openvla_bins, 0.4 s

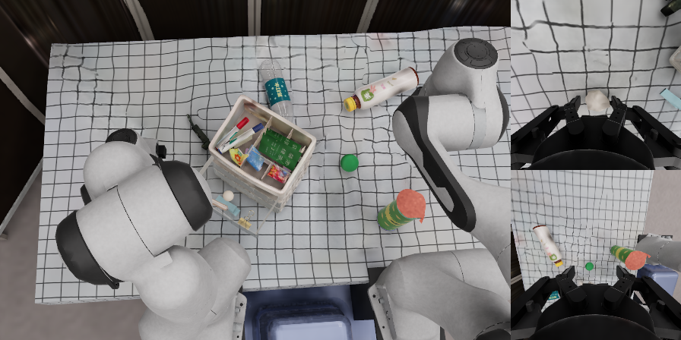R 360 -80 1128, 1 33 94, 9 94 -33, 85. L -261 73 1357, 6 41 91, 100 1 -7, 64. Camera 1352, 0 -29 -96

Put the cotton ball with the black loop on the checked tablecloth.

128 128 128 128 128 128 255 128 112 76 128 128 128 191
